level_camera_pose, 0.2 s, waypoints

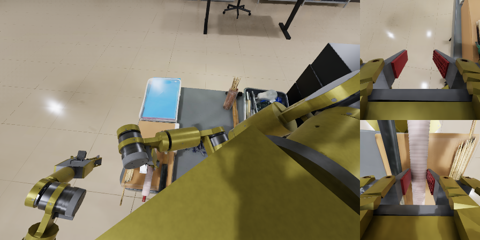R -140 722 244, 1 100 6, -100 0 7, 32. L -409 680 272, -21 79 57, 97 23 3, 53. Base. Head -35 54. Camera 823, 0 81 58, 100 0 0
R465681311501600506400500507032 L398670318479579557597523503053 B500500500 E500500

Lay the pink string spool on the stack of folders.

R464682311500600506400500507000 E501500
